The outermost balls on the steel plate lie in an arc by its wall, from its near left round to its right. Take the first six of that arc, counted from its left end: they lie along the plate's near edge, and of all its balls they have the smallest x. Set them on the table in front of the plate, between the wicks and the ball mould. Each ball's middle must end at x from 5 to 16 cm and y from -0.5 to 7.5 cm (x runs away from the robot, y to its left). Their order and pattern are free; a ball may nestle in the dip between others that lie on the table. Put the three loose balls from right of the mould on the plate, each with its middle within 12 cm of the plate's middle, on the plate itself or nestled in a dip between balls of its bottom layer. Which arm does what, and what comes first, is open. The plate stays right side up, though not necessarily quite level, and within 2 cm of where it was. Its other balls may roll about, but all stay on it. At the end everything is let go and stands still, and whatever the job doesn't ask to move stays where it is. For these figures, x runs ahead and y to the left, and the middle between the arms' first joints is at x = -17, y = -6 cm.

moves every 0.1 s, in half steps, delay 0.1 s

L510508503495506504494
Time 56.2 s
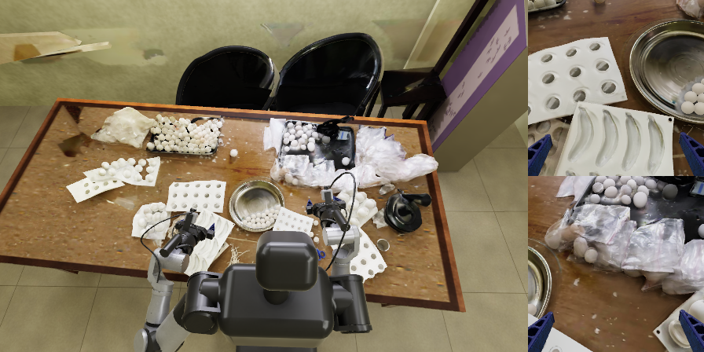C562 R557801384488556582599499515104e566798278 L425804360522560577596502471103e402776245

L518516505492512507494
L520520509489514508488
L515516506490510506488
L517514507493510505488
L518518508490512506488
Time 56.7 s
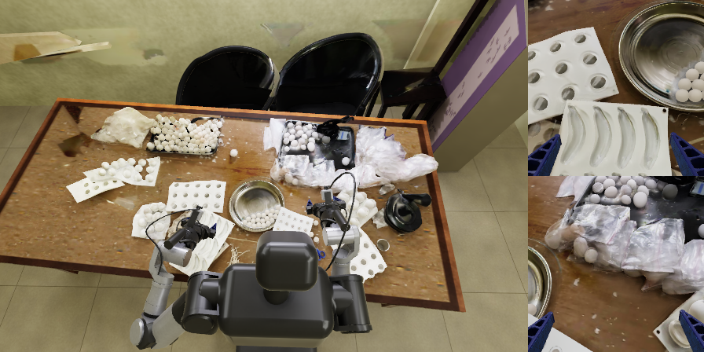C562 R557801384488556582599499515104e566798278 L429808361526567570592504461085e398775253

L520520509488514509488
L523520508489514508488
L513512505493510505488
L511512504493510505488
L517518507492512507488
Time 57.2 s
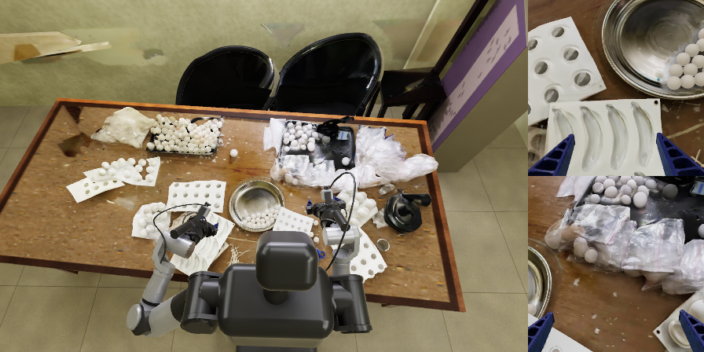C562 R557801384488556582599499515104e566798278 L433812363529574561587506451062e394774263

L523520508489514508488
L521520507489514508488
L513512505493508505488
L513512505493508505488
L517516507490512506488
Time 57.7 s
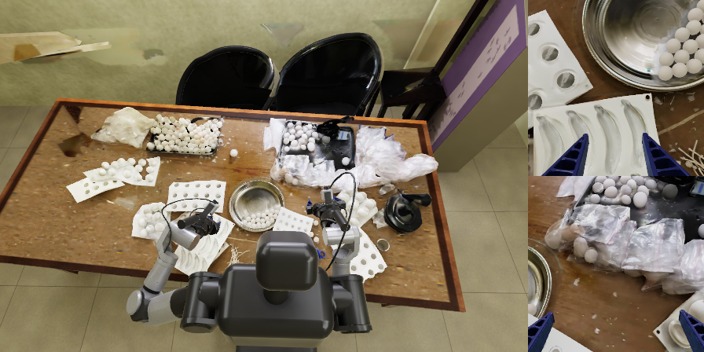C562 R557801384488556582599499515104e566798278 L438817365530581550581506441038e392773274

L521520507489514508490
L519520506489514508494
L511512504494510506500
L512512507493510505500
L517518507489512508500
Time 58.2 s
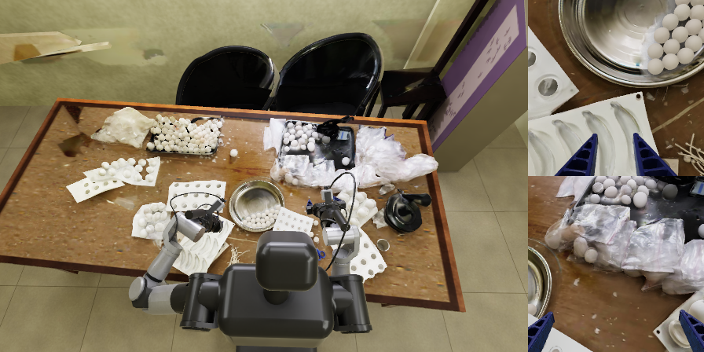C562 R557801384488556582599499515104e566798278 L442821366530586541575506434030e393772283

L520518509489514508500
L521518507489514508500
L513512505493508505500
L513512505493508505500
L518518505492512507500
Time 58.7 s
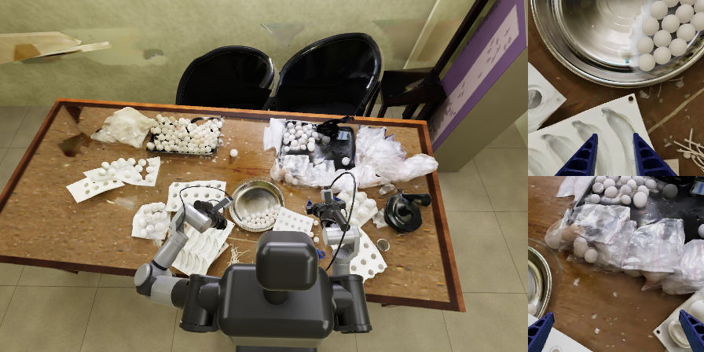C562 R557801384488556582599499515104e566798278 L446825367528591531567504426030e395772293

L523520508489514508500
L521520507489514508500
L513510505493508505500
L514512503493508505500
L518516505490512506500
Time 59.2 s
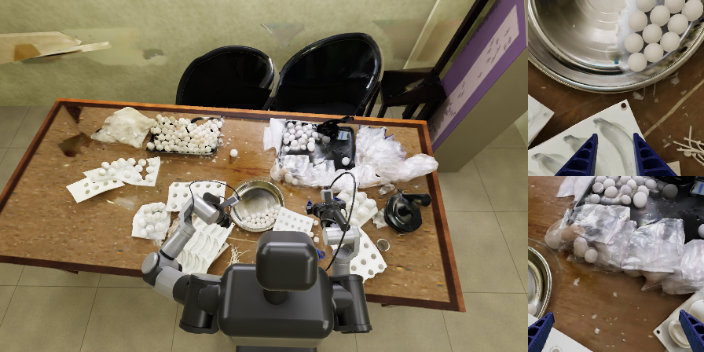C562 R557801384488556582599499515104e566798278 L450829369525594521559502420030e400772303

L521520507489514508500
L520520509489514508500
L513512505493510505500e511486529
L511512504493508505500e510482531
L512516507491512509500
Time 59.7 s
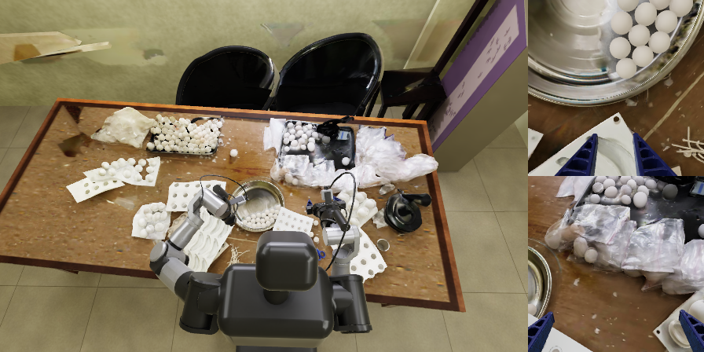C562 R557801384488556582599499515104e566798278 L454833370522597510551498414030e406771312

L521518507489514508500
L521518507489512508500
L511512504493508505500
L509510505493508505500
L511512504493510505500e520482530
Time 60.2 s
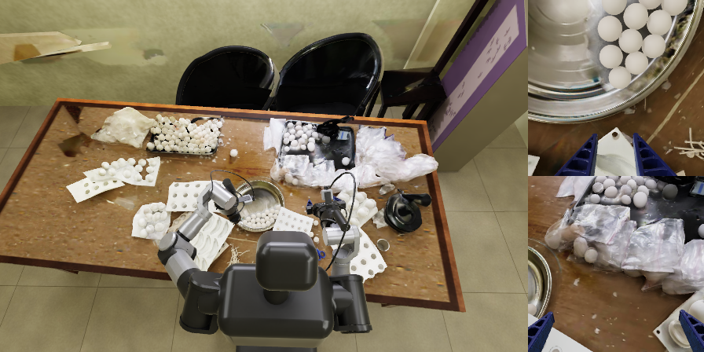C562 R557801384488556582599499515104e566798278 L458837372517599500542493409030e413769320

L516514504493510505500e522480531
L508512507493508508500
L511510504493508505500
L511510504494508503500
L508508502495504504500
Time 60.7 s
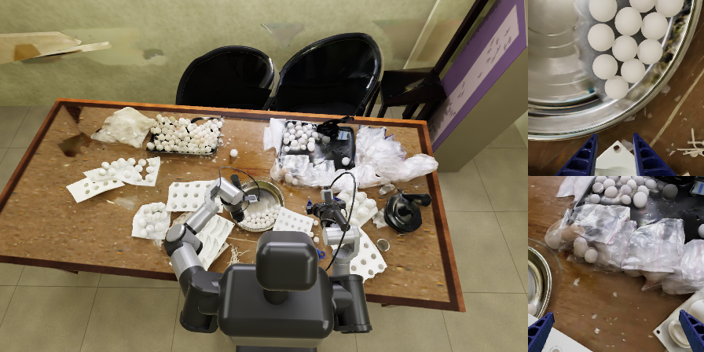C562 R557801384488556582599499515104e566798278 L462840373512599493535489407030e419766326

L508508502495504504500
L505508503496506503500e514484517
L505506503496506503500e512482516
L502504505497504505500
L507506504496504503500
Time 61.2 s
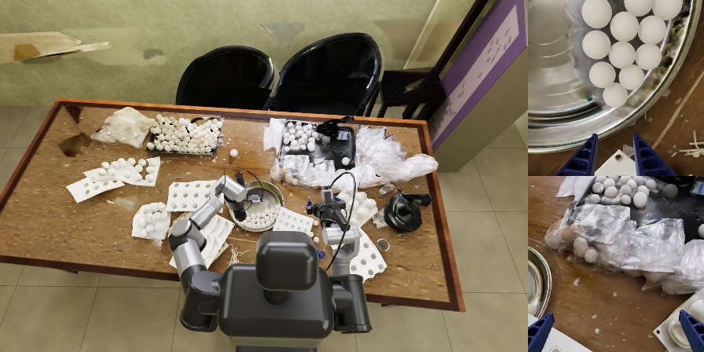C562 R557801384488556582599499515104e566798278 L464842374509599489531487406030e424764329

L506506501496504503500
L504506500496504503500
L506506501496506503500
L505506503496504503500
L505506503496504503500
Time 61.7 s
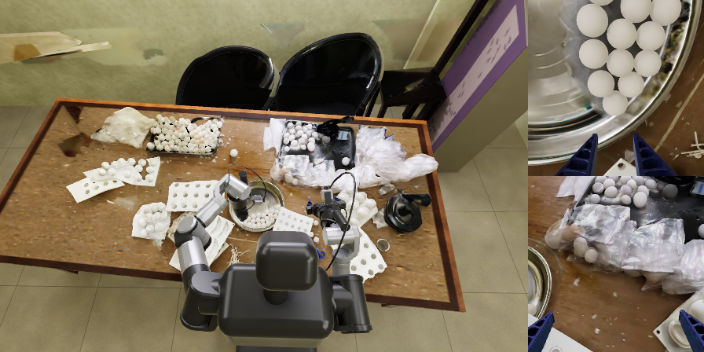C562 R557801384488556582599499515104e566798278 L465843374507599486528484405030e429763331

L505506503495504504500e520486513
L505506503495504504500e522484514
L503502504
hold
hold
